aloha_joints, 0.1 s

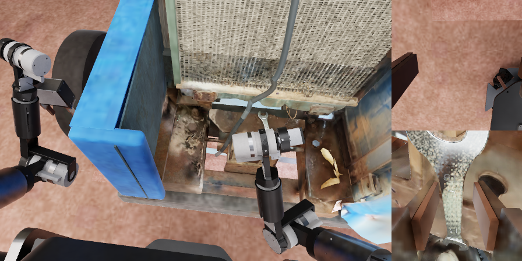R joints -67 111 59 -117 148 -124 -2, 469 -242 14, 45 -13 -88, -20 95 -24, 25. L joints -128 -90 102 -110 -13 146 -20, 495 461 18, 2 0 -100, -3 -100 0, 74. Camera 61 -46 772, 48 6 -87, 11 -99 0
[-2.237, -1.576, 1.785, -1.927, -0.230, 2.551, -0.343, 1.00, -1.165, 1.931, 1.022, -2.040, 2.590, -2.168, -0.040, 0.34]

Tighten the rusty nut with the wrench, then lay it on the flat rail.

[-2.237, -1.576, 1.785, -1.927, -0.230, 2.551, -0.343, 1.00, -1.168, 1.925, 1.013, -2.035, 2.592, -2.165, -0.031, 0.23]
